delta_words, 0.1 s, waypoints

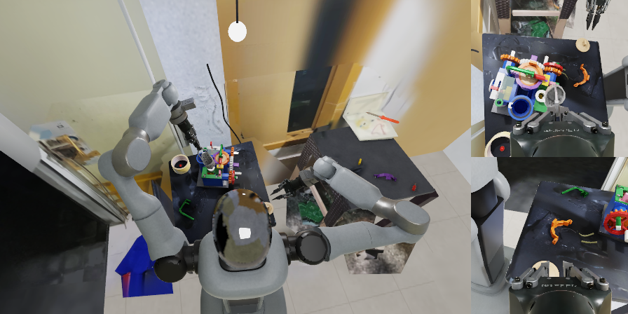R 159 1136 495, -72 68 -14, -30 -13 94, 22. L -183 928 648, 33 93 -17, 16 -23 -96, 7. Camera 1247, -2 84 54, 100 2 0

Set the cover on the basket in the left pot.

R right 13 down 33 near 7 tipnear 5 cw 3 tipright 2 close 1 L left 9 down 23 away 39 tipaway 9 cw 10 tipleft 12 close 7
